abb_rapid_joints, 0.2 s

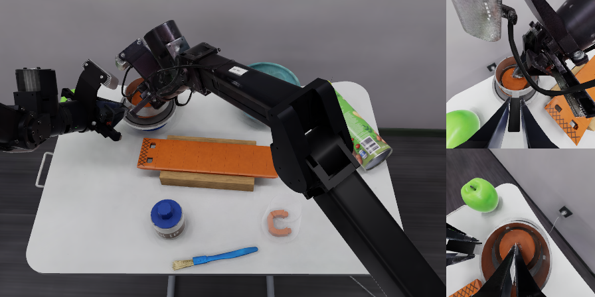R joints 39 159 139 -30 -12 -12, 499 145 72, 34 56 -76, 82 -57 -5, 0. L joints -2 114 51 24 33 26, 452 191 87, 60 -58 -56, -69 -73 1, 16. Camera -33 -27 708, 53 1 -85, 0 -100 -1
T_ROB_R: MoveAbsJ [39.2,158.9,139.0,-29.9,-11.8,-11.8], vmax, fine, tool0;
T_ROB_R: g_MoveTo 0.0;
T_ROB_L: MoveAbsJ [-2.4,114.3,50.9,24.3,32.6,26.1], vmax, fine, tool0;
T_ROB_L: g_MoveTo 15.8;

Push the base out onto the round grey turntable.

T_ROB_R: MoveAbsJ [39.3,152.8,135.7,-31.6,-11.6,-11.6], vmax, fine, tool0;
T_ROB_L: MoveAbsJ [-2.3,114.3,50.6,24.6,31.5,25.9], vmax, fine, tool0;
T_ROB_L: g_MoveTo 0.0;
